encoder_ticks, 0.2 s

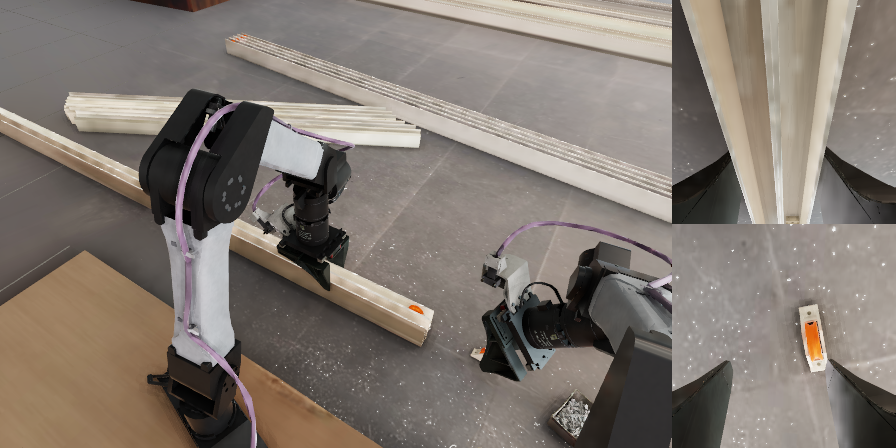R joints 23 128 98 -50 -40 -64, 381 20 61, -12 65 -75, 99 5 -12, 56. L joints 23 105 64 -50 0 -84, 296 318 43, -1 -1 -100, 96 29 -1, 41. Camera -39 -89 662, 48 56 -68, 76 -65 0
2307,3501,3162,1478,1589,1321,56,2315,3245,2777,1482,2051,1093,41

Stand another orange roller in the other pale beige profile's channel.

2305,3542,3261,1398,1595,1184,56,2314,3247,2772,1489,2049,1098,0
